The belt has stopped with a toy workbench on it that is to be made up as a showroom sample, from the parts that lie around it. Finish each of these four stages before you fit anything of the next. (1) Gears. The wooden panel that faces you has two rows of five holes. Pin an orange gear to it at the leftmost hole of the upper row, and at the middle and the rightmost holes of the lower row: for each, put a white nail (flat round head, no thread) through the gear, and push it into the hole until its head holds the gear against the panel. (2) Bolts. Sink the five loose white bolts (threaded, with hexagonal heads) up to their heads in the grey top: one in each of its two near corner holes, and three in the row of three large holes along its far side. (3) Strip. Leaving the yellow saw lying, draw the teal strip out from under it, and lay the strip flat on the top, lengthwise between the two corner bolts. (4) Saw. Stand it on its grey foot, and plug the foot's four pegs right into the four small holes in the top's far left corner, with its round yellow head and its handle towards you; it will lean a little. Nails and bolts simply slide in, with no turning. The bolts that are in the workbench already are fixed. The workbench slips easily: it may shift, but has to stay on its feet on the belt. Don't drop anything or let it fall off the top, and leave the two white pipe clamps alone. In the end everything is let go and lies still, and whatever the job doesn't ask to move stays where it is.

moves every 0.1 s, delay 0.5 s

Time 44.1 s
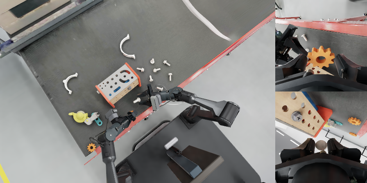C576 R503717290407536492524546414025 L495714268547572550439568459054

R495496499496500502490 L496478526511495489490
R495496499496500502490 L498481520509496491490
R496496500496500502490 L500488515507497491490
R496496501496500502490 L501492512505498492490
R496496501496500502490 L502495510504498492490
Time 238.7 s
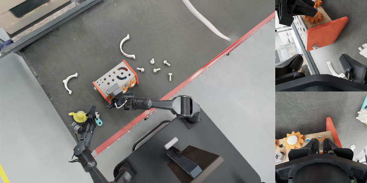C576 R468725293459588526421480442006 L440712272506546588477587456071

hold
hold
hold
hold
R501498498
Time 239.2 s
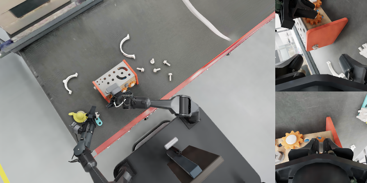C576 R467725294460588525421480442006 L440712272506546588477587456071

R503496494500501501500
R512494489
R521491484
R529485493501501500500
R532481504501500499500
R535481513502500497500
R527488512502500497500
R530493512501500495509
R533496513500500494509
R540495517500500493505
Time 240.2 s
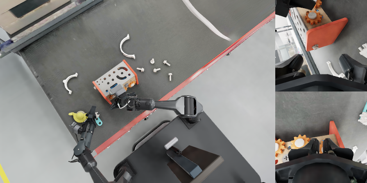C576 R474724292461589525420481443006 L440712272506546588477587456071

R531497512499500495500
R531500512499499494500
R533504513499499494500
R540506517499499492500
R531506512499499494500
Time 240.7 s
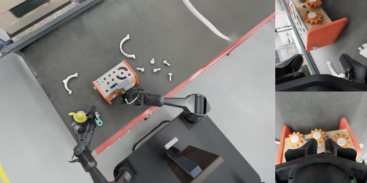C576 R486718299464589527419485444014 L440712272506546588477587456071

R530509512498498493509
R531512513497498493509
R536515517497498492505
R528513511497499493500
R526516513497498493505
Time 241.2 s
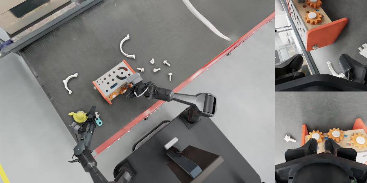C576 R499716307469591528418490444015 L440712272506546588477587456071

R525519517496498494505
R529522522496498493500
R520518515497498495500
R515518518497498496505
R513519523497499498500
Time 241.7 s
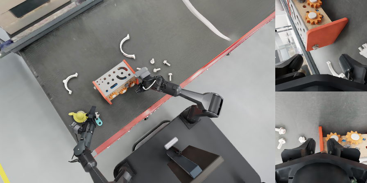C576 R511718315475593526418494443024 L440712272506546588477587456071

R515522530496499498500
R510521521496499497500
R507521522496498497500
R505520526497499498500
R505520534
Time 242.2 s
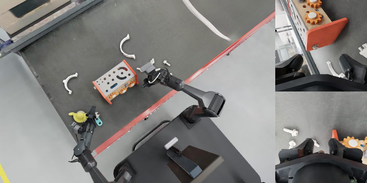C576 R521723324480595525419498442030 L440712273506546588477587456071

R502516526
R501514527498499501500
R500513530499499502500
R501512535
R500511527
